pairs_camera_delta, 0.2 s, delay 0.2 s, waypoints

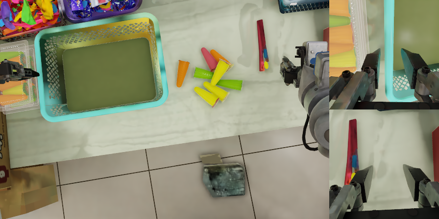R 309 -122 809, 8 -48 87, 99 -4 -11, 43. L -321 -82 817, 40 -4 91, 90 -16 -40, 27. Camera 1090, -11 -10 -99

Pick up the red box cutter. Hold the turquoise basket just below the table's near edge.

R: position x=-24 y=-14 z=+9 rotation rx=+0.1 ry=+0.3 rz=-0.4 grip=-1 | L: position x=+4 y=-2 z=+10 rotation rx=+0.1 ry=+0.0 rz=-0.2 grip=-1
